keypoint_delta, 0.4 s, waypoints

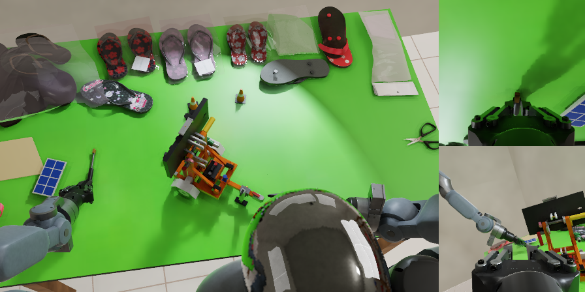R 125 997 346, -99 3 16, 16 31 94, 23. L -378 1194 472, 4 71 70, -100 5 1, 13. Camera 1206, 0 90 44, 100 0 0

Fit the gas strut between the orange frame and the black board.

R500500500499498496500501504 L501465502514498500489499500
